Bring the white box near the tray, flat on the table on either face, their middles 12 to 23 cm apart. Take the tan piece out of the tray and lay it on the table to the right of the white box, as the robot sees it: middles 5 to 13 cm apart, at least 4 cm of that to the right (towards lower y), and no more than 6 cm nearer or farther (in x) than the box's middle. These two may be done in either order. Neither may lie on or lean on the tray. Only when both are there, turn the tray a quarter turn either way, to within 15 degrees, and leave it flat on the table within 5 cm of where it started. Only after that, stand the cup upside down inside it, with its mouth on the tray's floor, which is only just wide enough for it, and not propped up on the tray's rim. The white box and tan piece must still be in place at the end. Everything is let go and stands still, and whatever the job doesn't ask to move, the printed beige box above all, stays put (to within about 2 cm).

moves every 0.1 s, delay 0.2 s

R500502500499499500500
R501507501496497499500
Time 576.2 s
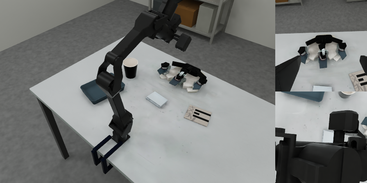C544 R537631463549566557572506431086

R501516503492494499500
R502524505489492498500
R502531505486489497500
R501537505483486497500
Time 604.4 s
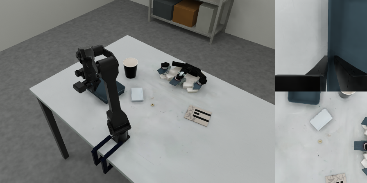C544 R440707467500600498575501566008

R496501505500511500491
R498500502500506500529
R500500501500501500529
R500500501500500500526
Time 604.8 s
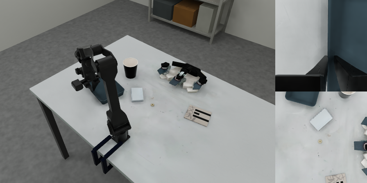C544 R438708468499600499583501556011

hold
hold
hold
hold
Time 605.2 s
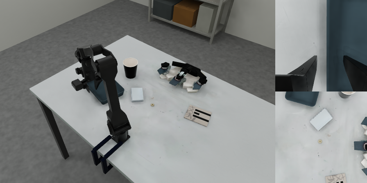C544 R438707469499600499583501556038

R501496500500500500513
R500492499500500500513
R500489499500500500526
R500486500500500500518
R500487500500500500523
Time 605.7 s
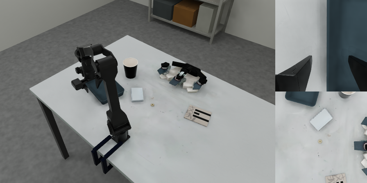C544 R438705468499600498583501556062

R499489500500500500512
R500494500500500500507
R500498500
hold
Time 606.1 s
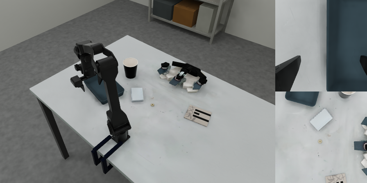C544 R438701468499600498583502556086

hold
R501500502501501501500
R505500507504503502500
R510500513507506504500
R514500518510508506500
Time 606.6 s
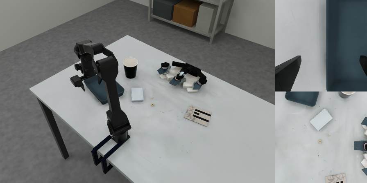C544 R439701469498600500583501555086

R520500522513511507500
R525499526516513507500
R531497527518515507500
R535493528520516508500
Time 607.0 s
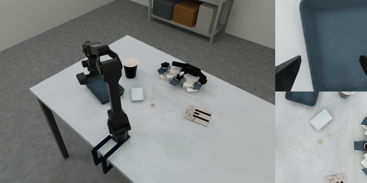C544 R447701477491598518590501543086

R540490526522517507500
R542488522523516506500
R544486518522516505500
R545485513521516504500
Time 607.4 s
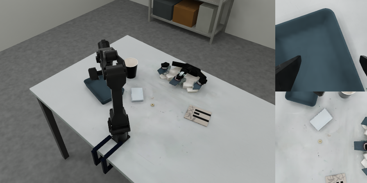C544 R461699486489587548598501522086

R543483508521515503500
R540483503519514502500
R535485500517512502500
R528487498514509501500
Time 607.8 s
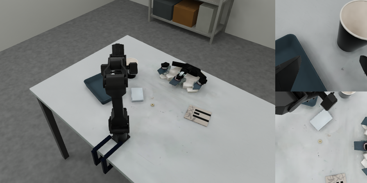C544 R478694489498569572600502501086

R520490497510507500500
R512494498506504500500
R505498499
hold
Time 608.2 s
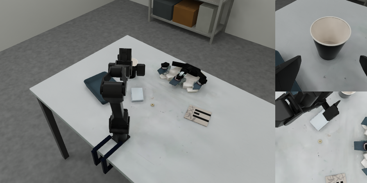C544 R486690488505557582600503491086

hold
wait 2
R500502503
R501505512501500500500
R503510523503500500500
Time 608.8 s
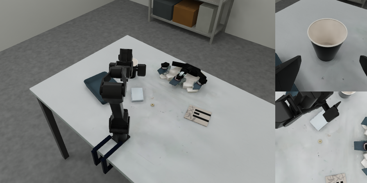C544 R487690488506557582600503491086

R503515531505500500500
R504520534505500499500
R503522533505500499500
R503523529505500500500
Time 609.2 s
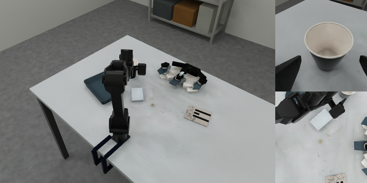C544 R488696499506553585600504491086

R502520521504500500500
R501513513
R501505505
hold
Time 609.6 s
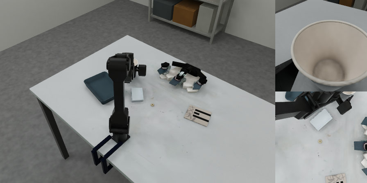C544 R488705508506548587600504491086

hold
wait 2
R500501500500500500495
R501501500500501500495
R501501500500501500492
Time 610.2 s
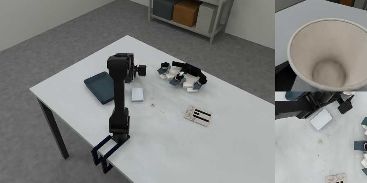C544 R488705508506548587600504491082

R500500500500500500492
R500500500500500500492
R500500500500500500492
R500500501500500500495
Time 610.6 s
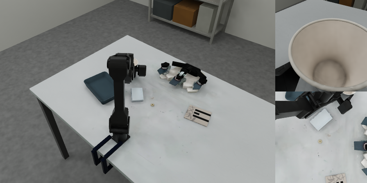C544 R488705508506548588600504491076

R500501500500500500495
R500497500500500500506
R500495500
R500492500
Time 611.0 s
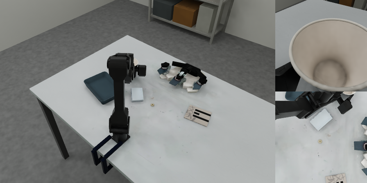C544 R488705508506548587600504491075

R500492500
R501495500
hold
hold
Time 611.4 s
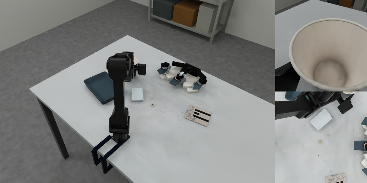C544 R488703508506548587600504491075

hold
R504498496496501500500
R507498491492503501500
R508498490492503501500
R508499490491503501500
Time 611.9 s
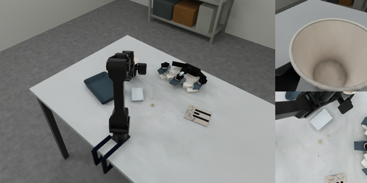C544 R490701507507553585599503489075

R509499489490503502500
R511500488489504502500
R509499489491504502500
R508499489491504501500
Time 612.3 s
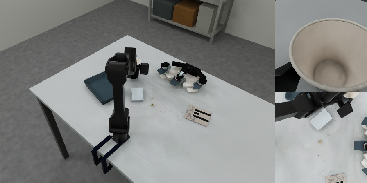C544 R493700503510564576599504484075

R509500489491504502500
R510500488490504502500
R508500490491503502500
R508500489491503502500
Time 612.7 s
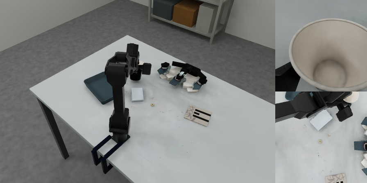C544 R497699499512573567598503478075

R509500489491503502500
R510500488490504503500
R508500489491504503500
R509501489491504503500
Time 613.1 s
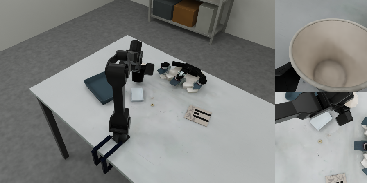C544 R500699495513581557596503474075

R509502488490503503500
R510502488490504503500
R508502489491503502500
R508502489491503503500
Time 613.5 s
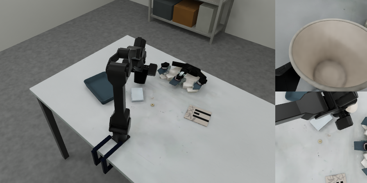C544 R503698491512588546595503469075

R508502489491503504500
R510502488490504504500
R508503490491504503500
R508503489491504503500
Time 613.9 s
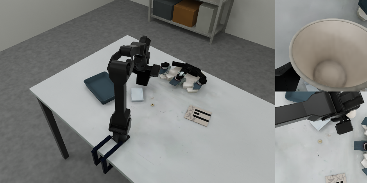C544 R507698487510594533593503463075

R509503489491503504500
R510503487491504504500
R508502489492503504500
R507503489492503504500
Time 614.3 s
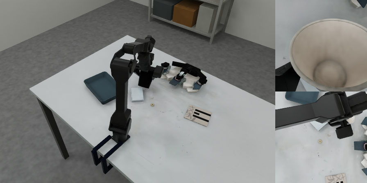C544 R511699483507598520591502458075

R508503489491504504500
R510504488490504504500
R509503490491503504500
R508504489492503504500
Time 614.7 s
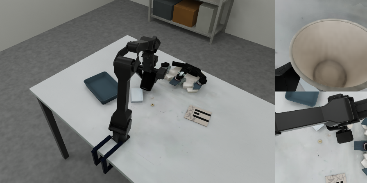C544 R514699480502600508589502454075

R508506488492503505500
R508506489491504505500
R508506489491504505500
R507506489492503505500
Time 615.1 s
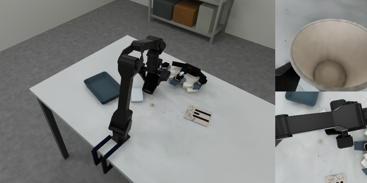C544 R518701476496600497586502449075

R508506489492503505500
R508506490492503504500
R506506492493503504500
R504504495496501502500
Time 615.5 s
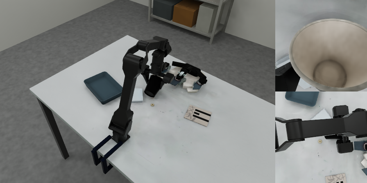C544 R521703472489598486583501445075

R504504494497502502500
R505504494496502503500
R504502497497501502500
R503502496497501502500
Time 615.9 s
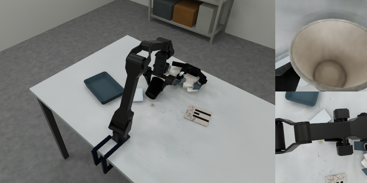C544 R523705471485597481582501443075

R503504495496501502500
R503504496497501502500
R502503496497501502500
R503503496497501502500
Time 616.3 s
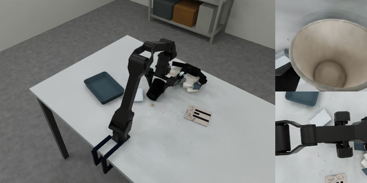C544 R524706469482596477581501441075

R503503496497502502500
R502502498
R502502498499501501500
R502502497498501502500
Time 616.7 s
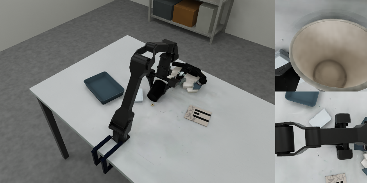C544 R526707468480594474580501440075

R502502497
R501501498499500501514
R501501500499500500511
R500501500499500500507
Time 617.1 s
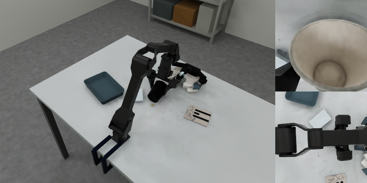C544 R526707467478594473579501439078

hold
hold
hold
hold
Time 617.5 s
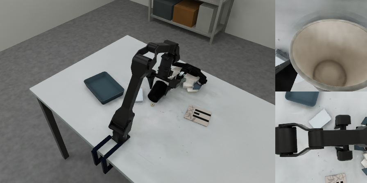C544 R526707467478593472580501440086

R500501500506500496500
R500501501511500492500
R501501501516500489500
R500500500517500488500
R499500499517500488500
R501500500517500488500
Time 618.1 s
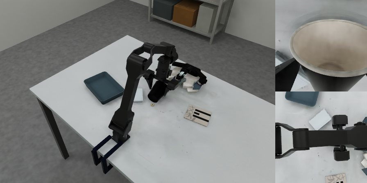C544 R525707466491599490580501440086

R500501500517500488500
R500500501517500488500
R500500500517500488500
R500499499517500488500
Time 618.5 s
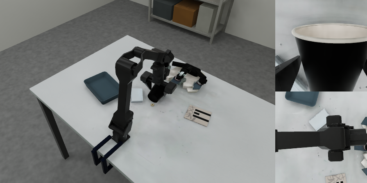C544 R525708465507599514580502440086

R500499500517500488500
R500499500517500487500
R500499499517500487500
R500500499517500488500
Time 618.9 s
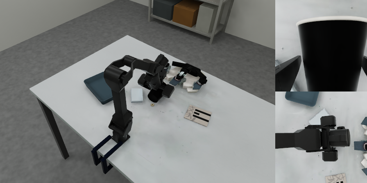C544 R524708463523590536581503441086

R500499499517500488500
R499499500517500488500
R499499499516500489500
R500498499515500490500
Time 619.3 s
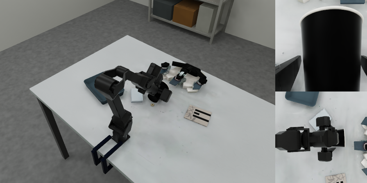C544 R523709462537574556581503442086

R500498500508500494500
R500499500503500498500
hold
hold
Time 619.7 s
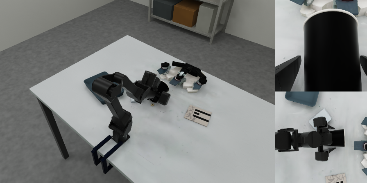C544 R523709462543562565582504442086

hold
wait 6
R500500500499500500495
R500500500500500500495
R500500500500500500492
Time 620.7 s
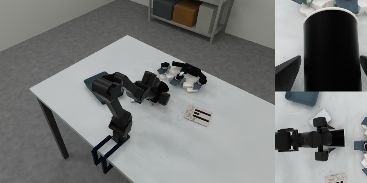C544 R523710462543562565581504442082

R500500500500500500492
R501500500500500500492
R501499501500500499492
R500500500500500500495
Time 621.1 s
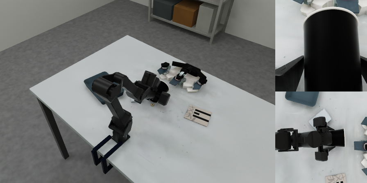C544 R523710462543562565581504442074

R500500500500501500492
R500500500500500500495
R500499500500500500495
R500496500500500500506
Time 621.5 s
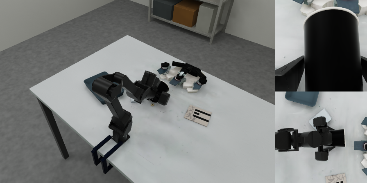C544 R523710462544562565581503442072

R500492500
R501488500
R500486500
R500485500
